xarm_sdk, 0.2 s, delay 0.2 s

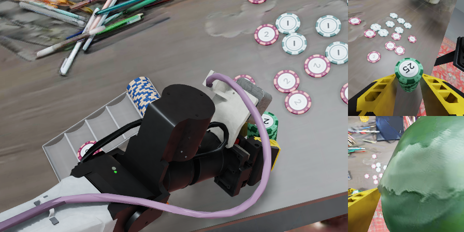R 279 -364 314, 47 -2 -88, -3 -100 1, 94. L 202 -35 82, 25 -71 -66, -82 -52 25, 40. Camera 8 -9 688, 39 12 -91, -20 -96 -21
right.set_servo_cartesian([278.8, -363.9, 313.9, 179.3, -28.3, -1.3])
right.set_gripper_position(850)
left.set_servo_cartesian([202.2, -35.0, 82.4, 159.3, -44.9, -42.5])
left.set_gripper_position(356)

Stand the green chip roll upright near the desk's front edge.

right.set_servo_cartesian([278.8, -363.9, 314.0, 179.3, -28.3, -1.3])
left.set_servo_cartesian([178.6, -125.3, 108.0, 179.6, -69.4, -77.0])
left.set_gripper_position(262)
